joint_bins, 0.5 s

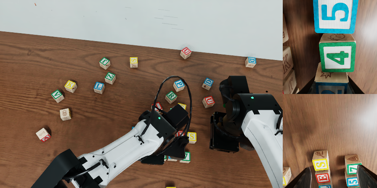R joints 7 108 87 -67 -1 100, 355 -206 110, 2 1 -100, -100 6 -2, 50. L joints -42 125 93 -57 0 47, 316 -24 33, 2 -1 -100, -100 -3 -2, 29. Camera 134 9 777, 46 3 -89, 11 -99 3

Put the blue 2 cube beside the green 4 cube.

128 128 128 128 128 128 138 128 129 129 128 128 128 53
